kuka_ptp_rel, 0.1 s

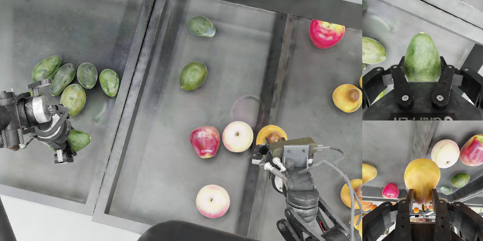R joints 23 -9 42 86 -120 37 -36, 423 -105 188, 62 21 -76, -32 95 0, 34. L joints -67 40 37 -70 -63 14 22, 294 366 116, 4 -8 -100, -90 -44 0, 58. Camera 93 17 1297, 27 9 -96, 30 -95 0

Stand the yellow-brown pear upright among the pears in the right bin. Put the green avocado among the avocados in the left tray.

R: PTP_REL {A1 0.94, A2 0.04, A3 1.09, A4 -2.05, A5 0.63, A6 -0.16, A7 0.34}
R: GRIP(28.9)
L: PTP_REL {A1 1.44, A2 -0.61, A3 -0.11, A4 2.49, A5 -0.65, A6 -1.00, A7 0.40}
L: GRIP(52.3)
